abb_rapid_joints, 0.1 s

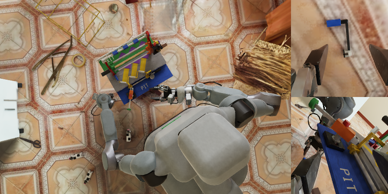R joints -93 46 2 119 -27 18 -4, 273 16 350, 54 83 -16, 69 -32 65, 70. L joints 49 -58 2 -77 -111 34 -65, 418 274 57, 8 -2 -100, 56 -82 6, 54. Camera 223 91 1533, 4 -3 -100, -56 -83 0
T_ROB_R: MoveAbsJ [-93.3,46.4,2.4,119.3,-27.0,18.5,-3.6], vmax, fine, tool0;
T_ROB_R: g_MoveTo 69.8;
T_ROB_L: MoveAbsJ [48.6,-57.8,1.6,-77.0,-111.2,34.0,-65.5], vmax, fine, tool0;
T_ROB_L: g_MoveTo 54.1;

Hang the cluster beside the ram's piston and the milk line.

T_ROB_R: g_MoveTo 70.0;
T_ROB_L: MoveAbsJ [46.2,-59.5,1.7,-73.8,-113.7,32.6,-69.3], vmax, fine, tool0;
T_ROB_L: g_MoveTo 53.0;
